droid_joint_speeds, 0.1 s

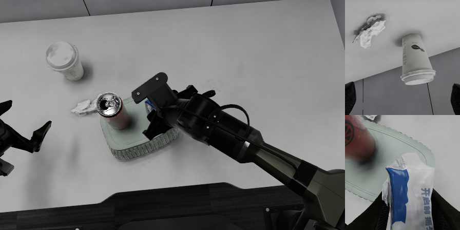R joints 50 99 -82 -7 51 10, 295 8 200, 36 29 -89, 66 -75 2, 37. L joints 32 76 -37 -68 45 -62, 316 329 172, 69 -33 -64, 53 83 15, 99. Camera 99 -2 859, 26 -2 -96, -9 -100 0

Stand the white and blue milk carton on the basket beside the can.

[-0.01, 0.13, -0.17, 0.04, 0.03, -0.10, 1.00, 0.00, 0.00, 0.00, 0.00, 0.00, 0.00, 0.00]
